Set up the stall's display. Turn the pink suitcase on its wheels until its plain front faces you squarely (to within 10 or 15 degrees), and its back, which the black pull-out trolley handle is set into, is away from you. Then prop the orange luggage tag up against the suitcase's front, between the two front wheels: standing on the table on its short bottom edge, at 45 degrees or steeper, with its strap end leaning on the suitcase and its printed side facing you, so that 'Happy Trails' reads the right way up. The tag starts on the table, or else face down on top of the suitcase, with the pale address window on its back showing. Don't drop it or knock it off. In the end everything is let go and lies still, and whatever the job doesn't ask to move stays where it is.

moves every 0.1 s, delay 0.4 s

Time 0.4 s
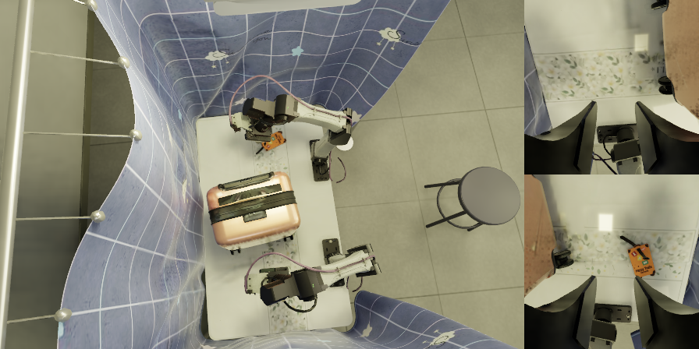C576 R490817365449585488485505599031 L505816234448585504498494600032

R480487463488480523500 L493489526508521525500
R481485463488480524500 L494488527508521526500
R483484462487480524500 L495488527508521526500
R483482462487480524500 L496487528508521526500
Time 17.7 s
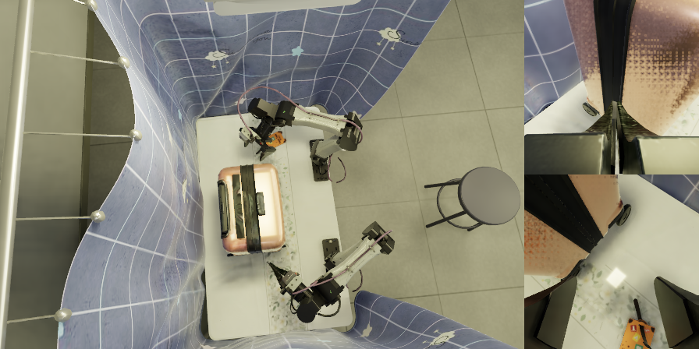C576 R486836355445556438430511571085 L503812248428504569569499573000

R526535534521506476500
R527534534521506476500
R527533534521506476500
R528532533520506475500
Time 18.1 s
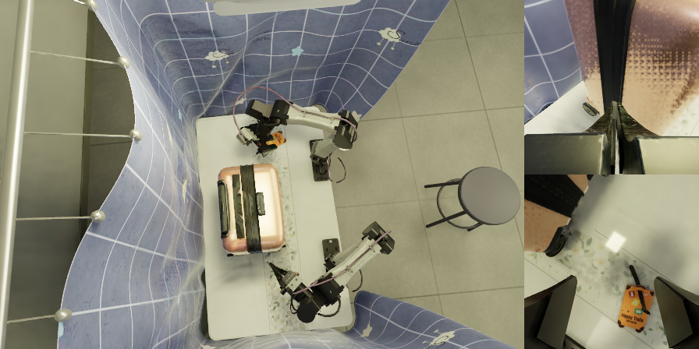C576 R490846364455576453438511578085 L503812248428504569569499573000

R528530531519505476500
R528527527517505477500
R527522523515504480500
R525515515511503484500
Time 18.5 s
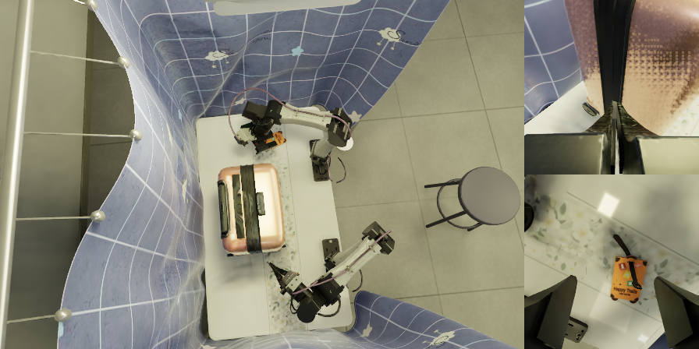C576 R494855373468590471446507584085 L503812248428504569569499573000

R524513511509503485500
R524513509508502485500
R524514508507502485500
R523514507507501485500
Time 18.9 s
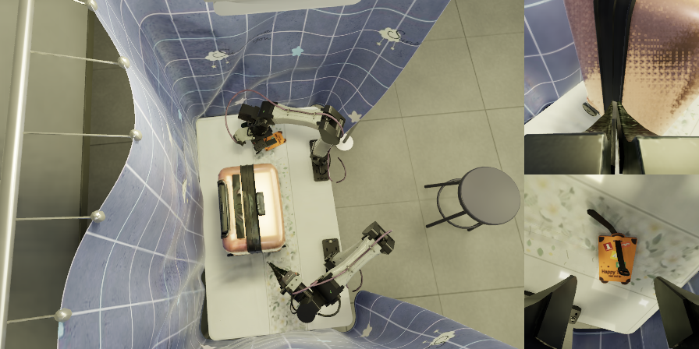C576 R497862381481597486451503587085 L503812248428504569569499573000

R523513506506501486500
R523513506506501486500
R523512505506501486500
R522511504505501487500
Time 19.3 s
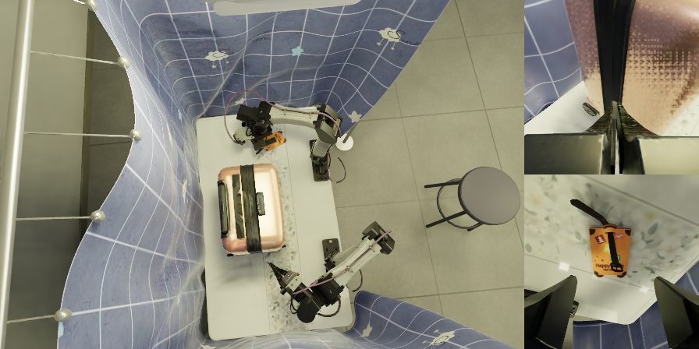C576 R498864384486599492454501589085 L503812248428504569569499573000

R521509502504500489500
R520507500503500490500
R520507499502500491500
R520507499502499491500
